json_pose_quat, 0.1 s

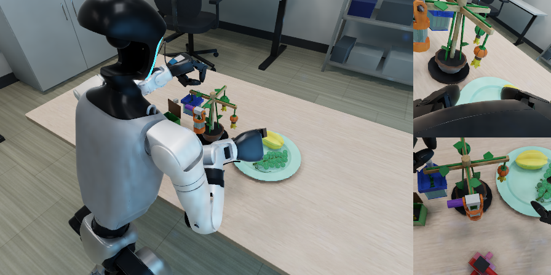R 297 -111 149, 64 65 -41, 77 -55 33, 50, tips -36 53 135, -38 111 127, -59 42 53. L 365 132 214, 39 -52 -76, 67 -41 62, 0, tips 22 82 114, 22 89 117, 54 44 49. Camera -220 -413 694, 55 48 -68, 66 -75 0
{"right": {"position": [0.297, -0.111, 0.149], "rotation": [0.113, -0.702, -0.462, -0.530], "gripper": 0.050, "thumb": [-0.036, 0.053, 0.135], "index": [-0.038, 0.111, 0.127], "middle": [-0.059, 0.042, 0.053]}, "left": {"position": [0.365, 0.132, 0.214], "rotation": [0.340, 0.838, 0.424, 0.061], "gripper": 0.000, "thumb": [0.022, 0.082, 0.114], "index": [0.022, 0.089, 0.117], "middle": [0.054, 0.044, 0.049]}}

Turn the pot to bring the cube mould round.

{"right": {"position": [0.299, -0.119, 0.151], "rotation": [0.096, -0.705, -0.459, -0.532], "gripper": 0.056, "index": [-0.038, 0.110, 0.127]}, "left": {"position": [0.380, 0.139, 0.211], "rotation": [0.332, 0.842, 0.420, 0.062]}}
